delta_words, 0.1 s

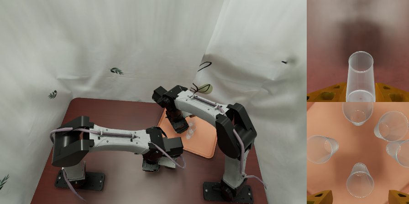R 131 784 400, 25 96 9, 43 -3 -90, 53. L 4 802 220, -4 100 1, -8 1 -100, 25. Camera 871, 1 83 55, 100 -2 0

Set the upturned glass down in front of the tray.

R right 1 down 4 tipaway 0 close 1 L down 2 near 1 tipaway 0 close 2
